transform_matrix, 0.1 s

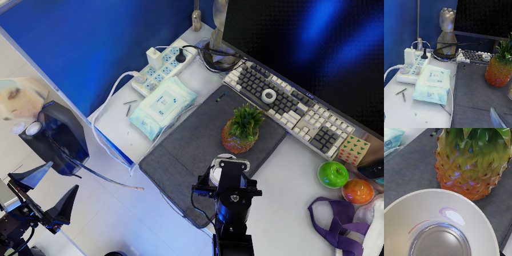R 493 31 116, 69 45 -57, 55 -83 0, 77. L 230 301 238, 100 3 -4, 3 -99 16, 88. Camera 320 15 773, 30 23 -92, 61 -79 1
right matrix: 0.473 0.552 0.687 0.493 0.317 -0.834 0.452 0.031 0.822 0.004 -0.570 0.116; gripper: 0.077
left matrix: 0.031 0.033 0.999 0.230 0.165 -0.986 0.027 0.301 0.986 0.164 -0.036 0.238; gripper: 0.088

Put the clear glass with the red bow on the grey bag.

right matrix: 0.459 0.597 0.658 0.479 0.348 -0.802 0.485 0.065 0.817 0.006 -0.576 0.111; gripper: 0.066
left matrix: 0.031 0.033 0.999 0.230 0.165 -0.986 0.028 0.301 0.986 0.164 -0.036 0.238
